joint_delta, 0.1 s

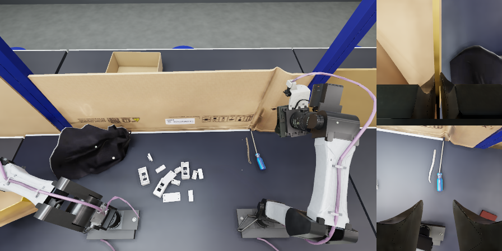R joints -12 72 98 -78 -11 -17, 253 -340 325, 62 7 -78, 15 -99 3, 46. L joints 70 76 69 -45 -4 -17, 113 621 201, 15 60 -79, 99 -8 13, 5. Camera -104 -3 922, 53 0 -85, -1 -100 0

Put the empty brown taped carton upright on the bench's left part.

R500500500500500500501 L501525454516468538495
